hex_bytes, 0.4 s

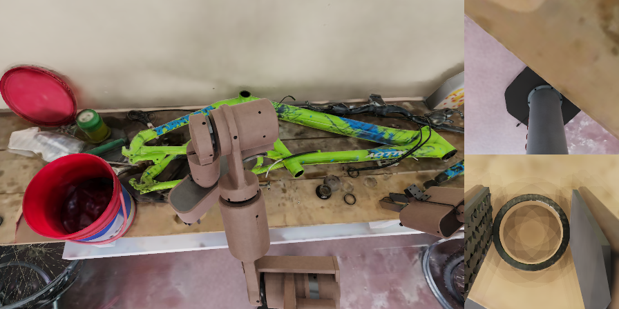R 476 706 219, -26 87 42, 84 -1 54, 34. L -33 602 172, -1 100 2, 70 0 72, 81. Camera 734, 3 89 46, 100 -3 0

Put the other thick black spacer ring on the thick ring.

8267D881F802802800B04800800800800800800027
